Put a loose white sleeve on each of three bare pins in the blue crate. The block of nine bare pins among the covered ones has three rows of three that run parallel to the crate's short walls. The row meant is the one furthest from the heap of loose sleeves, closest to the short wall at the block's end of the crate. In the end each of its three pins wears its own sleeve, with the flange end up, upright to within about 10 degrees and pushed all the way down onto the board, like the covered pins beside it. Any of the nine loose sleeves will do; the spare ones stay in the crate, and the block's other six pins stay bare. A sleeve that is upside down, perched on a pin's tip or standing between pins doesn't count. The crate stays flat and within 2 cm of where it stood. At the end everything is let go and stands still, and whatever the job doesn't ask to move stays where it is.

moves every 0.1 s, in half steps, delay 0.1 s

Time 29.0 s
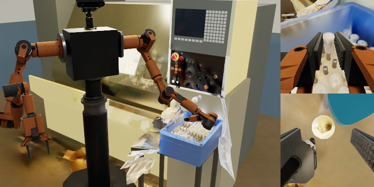C521 R385686521514597480411504455072e335664570 L585717692467546582593499537018e544647639 E500547

hold
L500502500
L500504500
hold
L500504500499500497500
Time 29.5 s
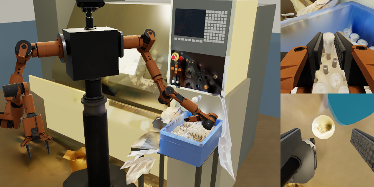C521 R385686521514597480411504455072e335664570 L585718691467546582593499537018e544647639 E500547

L500506500
L500504500
L500504500
L500504500
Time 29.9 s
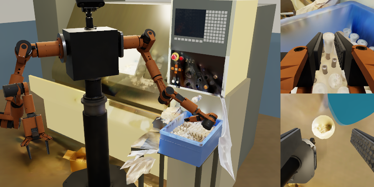C521 R385686521514597480411504455072e335664570 L585718692468547582593498537018e544647639 E500547

L500504500
L500504500
L500504500
L500506500
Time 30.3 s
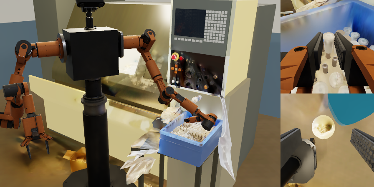C521 R385686521514597480411504455072e335664570 L585719691468547582593498537018e545647639 E500547

L500506500
L500506500
L500504500
L500504500
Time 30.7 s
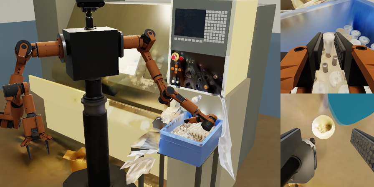C521 R385686521514597480411504455072e335664570 L585720691468547582593498537018e545647640 E500547

hold
hold
hold
hold
L501500498500500500514
